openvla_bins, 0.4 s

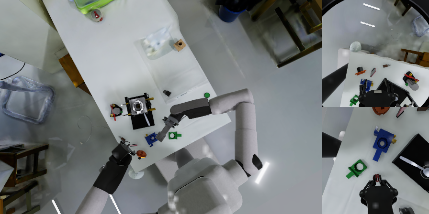R 43 108 1292, -15 25 96, -79 -61 4, 11. L -187 234 1188, 1 5 100, -70 -71 4, 69. Camera 1318, -1 -5 -100

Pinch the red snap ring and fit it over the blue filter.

106 149 97 128 129 122 0 128 128 128 128 128 128 252
